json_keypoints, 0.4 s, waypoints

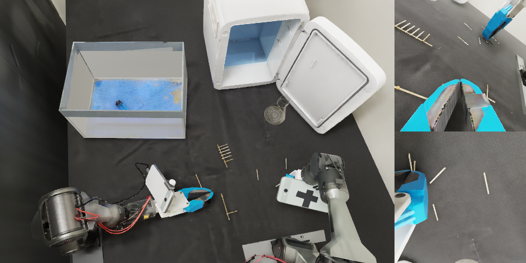R 210 -360 19, -1 0 -100, 20 98 -1, 1. L 154 -72 41, 35 -84 -41, -71 -52 47, 0. Camera 20 -30 968, 36 1 -93, 7 -100 1
{"right": {"points": [211.4, -359.6, 138.6, 208.1, -370.3, 18.6, 212.4, -350.0, 18.5]}, "left": {"points": [112.4, 29.3, 90.6, 146.8, -77.0, 45.6, 161.0, -66.5, 36.2]}}

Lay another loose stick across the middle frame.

{"right": {"points": [222.8, -209.1, 155.6, 215.8, -214.6, 35.5, 228.9, -199.4, 35.7]}}
